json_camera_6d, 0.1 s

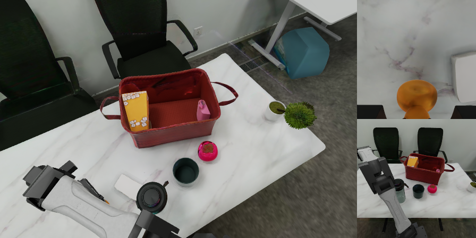R -241 291 596, -2 53 85, 66 -63 41, 25. Camera 775, 0 -51 -86
{"arm": {"position": [-0.241, 0.291, 0.596], "rotation": [-0.751, -0.568, 0.337, 0.660, -0.631, 0.407], "gripper": 0.025}}

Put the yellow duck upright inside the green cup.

{"arm": {"position": [-0.241, 0.252, 0.597], "rotation": [-0.576, -0.731, 0.365, 0.812, -0.459, 0.361], "gripper": 0.020}}
